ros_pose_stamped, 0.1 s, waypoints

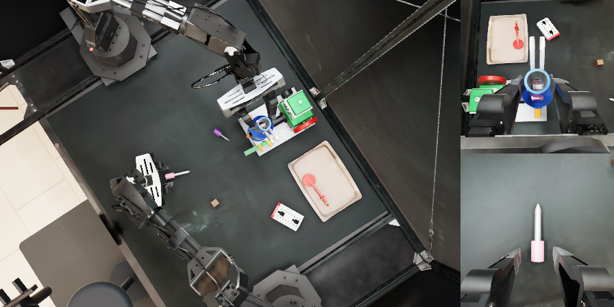R -84 47 21, 27 -9 -96, -34 -94 -1, 38. L 211 10 250, -4 -65 -76, -100 7 -1, 32. Camera 92 -31 1059, 2 3 -100, 84 -55 0
right_pose: {position: {x: -0.0844, y: 0.0473, z: 0.0206}, orientation: {x: 0.975, y: -0.170, z: 0.141, w: 0.020}}
right_gripper: {position: 0.0385}
left_pose: {position: {x: 0.2110, y: 0.0102, z: 0.2501}, orientation: {x: 0.638, y: -0.687, z: 0.239, w: 0.253}}
left_gripper: {position: 0.0318}

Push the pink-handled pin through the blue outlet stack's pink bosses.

right_pose: {position: {x: -0.0820, y: 0.0458, z: 0.0118}, orientation: {x: 0.974, y: -0.174, z: 0.145, w: 0.028}}
right_gripper: {position: 0.0381}
left_pose: {position: {x: 0.2109, y: 0.0102, z: 0.2501}, orientation: {x: 0.639, y: -0.688, z: 0.232, w: 0.252}}
left_gripper: {position: 0.0000}
